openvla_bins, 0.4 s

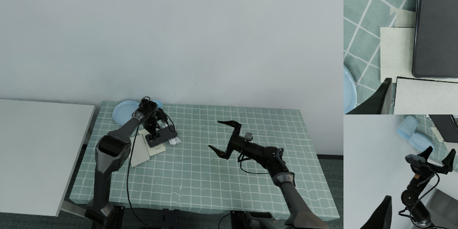R 183 83 793, -71 -28 65, -36 93 1, 99. L -113 91 1001, -6 58 81, 44 75 -50, 98. Camera 964, 3 -56 -83

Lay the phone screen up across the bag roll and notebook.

128 128 128 128 128 128 254 107 128 121 128 128 128 255
